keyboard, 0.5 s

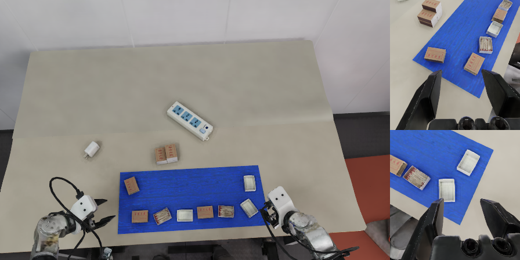R 227 921 193, -32 81 49, 84 0 55, 45. L -245 899 182, 66 62 43, 56 -1 -83, 49. Camera 1020, 1 90 44, 100 -1 0

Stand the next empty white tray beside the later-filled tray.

R> d2 r3 i1
